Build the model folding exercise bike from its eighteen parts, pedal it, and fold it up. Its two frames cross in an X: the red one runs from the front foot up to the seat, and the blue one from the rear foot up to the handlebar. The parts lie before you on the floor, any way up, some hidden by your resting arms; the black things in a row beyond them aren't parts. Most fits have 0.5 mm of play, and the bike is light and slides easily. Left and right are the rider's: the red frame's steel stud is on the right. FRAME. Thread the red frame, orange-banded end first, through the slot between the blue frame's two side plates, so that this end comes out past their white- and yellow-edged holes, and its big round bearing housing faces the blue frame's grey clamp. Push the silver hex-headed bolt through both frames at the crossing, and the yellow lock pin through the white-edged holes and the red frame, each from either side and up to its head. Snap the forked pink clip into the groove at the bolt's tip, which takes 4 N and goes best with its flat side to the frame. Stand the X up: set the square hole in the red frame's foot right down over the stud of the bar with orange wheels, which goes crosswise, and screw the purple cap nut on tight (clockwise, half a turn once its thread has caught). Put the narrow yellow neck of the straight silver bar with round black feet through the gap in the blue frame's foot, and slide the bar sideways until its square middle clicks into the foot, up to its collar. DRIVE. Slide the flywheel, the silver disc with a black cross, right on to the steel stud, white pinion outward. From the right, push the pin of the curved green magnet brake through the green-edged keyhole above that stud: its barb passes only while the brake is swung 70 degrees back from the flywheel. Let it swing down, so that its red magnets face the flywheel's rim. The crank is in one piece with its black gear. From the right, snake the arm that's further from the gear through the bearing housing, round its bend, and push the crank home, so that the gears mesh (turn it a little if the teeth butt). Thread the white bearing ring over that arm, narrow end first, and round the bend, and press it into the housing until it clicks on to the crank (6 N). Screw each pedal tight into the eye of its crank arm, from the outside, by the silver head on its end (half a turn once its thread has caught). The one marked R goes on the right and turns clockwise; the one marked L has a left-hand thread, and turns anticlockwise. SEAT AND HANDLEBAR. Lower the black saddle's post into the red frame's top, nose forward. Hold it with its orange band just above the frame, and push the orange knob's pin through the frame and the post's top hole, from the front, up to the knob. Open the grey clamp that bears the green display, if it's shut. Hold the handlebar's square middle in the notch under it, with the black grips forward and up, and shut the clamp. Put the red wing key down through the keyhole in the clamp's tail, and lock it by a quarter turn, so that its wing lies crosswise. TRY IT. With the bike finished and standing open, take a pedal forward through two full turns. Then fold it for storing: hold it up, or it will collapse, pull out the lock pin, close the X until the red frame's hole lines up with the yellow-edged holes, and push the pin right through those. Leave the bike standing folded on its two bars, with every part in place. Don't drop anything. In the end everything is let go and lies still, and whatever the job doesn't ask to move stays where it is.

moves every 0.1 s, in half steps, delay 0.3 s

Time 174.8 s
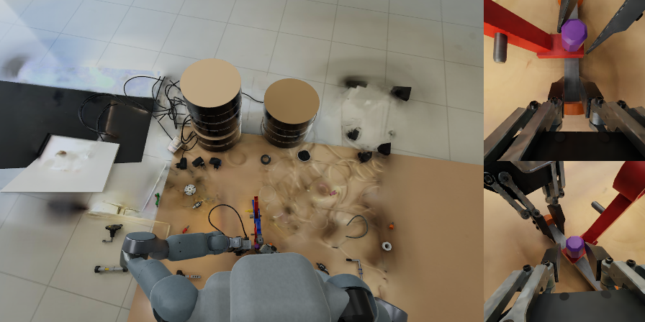C566 R516868293447573543556493582033e621763218 L510878292552586502505500400018e406752274

R525466484500498500500
R549432466
R542444476499482498500
R518468497499466498500
R513484520500462497500
R510488520499462498500
R510492520499462498500
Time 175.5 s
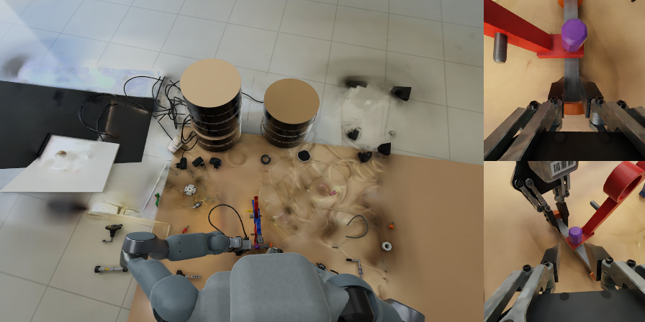C566 R522860288444574536548494587034e630755219 L510878292552586502505500400018e406752274

R514496522500462497500
R513496520500462497500
R513496520499462498500
R513498520499462498500
R514500522500462497500
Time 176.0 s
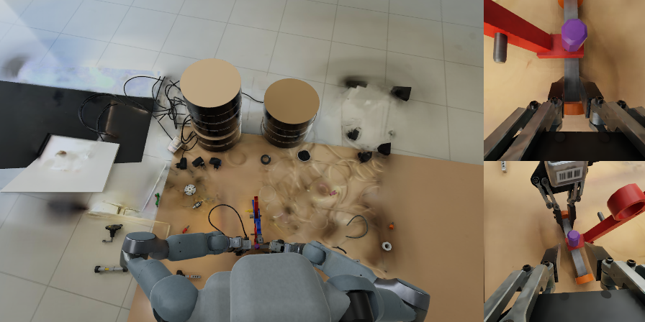C566 R524857290435575513515496599034e635752234 L510878292552586502505500400018e406752274

R500510517500476497500
R488518511500492497500
R486520498499496498500
R490518497498496501500
R494514502
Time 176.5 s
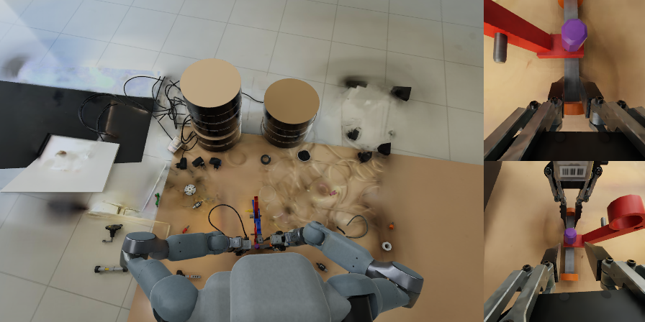C566 R525857293435576494487497599034e633754246 L510878292552586502505500400018e406752274

R494514502499496498500
R493514500
R491512502e487514500
R496512501500498500500
R498506501
